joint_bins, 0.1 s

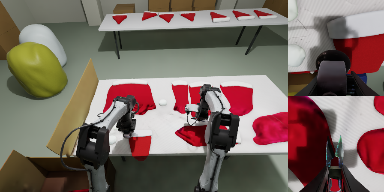R joints -12 123 107 -71 0 -86, 419 -317 92, 5 -1 -100, 96 -27 5, 20. L joints -18 109 90 -74 0 -11, 326 126 106, -5 2 -100, -11 -99 -1, 39. Camera -105 8 852, 69 2 -72, -1 -100 -3

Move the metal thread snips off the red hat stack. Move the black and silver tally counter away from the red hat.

134 134 137 125 128 128 21 137 123 122 128 128 136 71
